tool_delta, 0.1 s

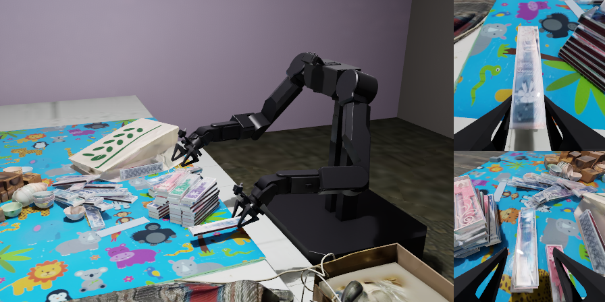R -209 736 1884, -65 57 -51, -63 -2 78, 76. L 36 805 1474, -66 69 -30, -41 0 91, 48. Camera 853, 0 34 94, 100 0 0

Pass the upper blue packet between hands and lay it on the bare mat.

R472494503501496501501 L487504507500498499487
